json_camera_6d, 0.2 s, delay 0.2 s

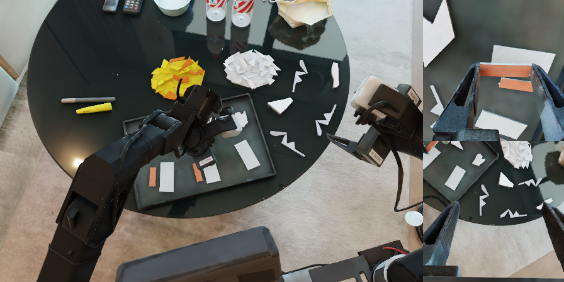R 224 -42 540, -44 -28 85, 56 -83 2, 82. L -11 27 801, 26 24 93, 39 86 -33, 49. Camera 819, 0 -35 -94
{"right": {"position": [0.224, -0.042, 0.540], "rotation": [-0.702, -0.482, -0.525, 0.557, -0.831, 0.018], "gripper": 0.082}, "left": {"position": [-0.011, 0.027, 0.801], "rotation": [0.884, -0.450, -0.126, 0.390, 0.859, -0.332], "gripper": 0.049}}

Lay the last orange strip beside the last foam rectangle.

{"right": {"position": [0.190, -0.087, 0.545], "rotation": [-0.754, -0.394, -0.526, 0.448, -0.893, 0.026], "gripper": 0.081}, "left": {"position": [0.047, 0.037, 0.812], "rotation": [0.858, -0.486, -0.164, 0.420, 0.849, -0.320], "gripper": 0.008}}
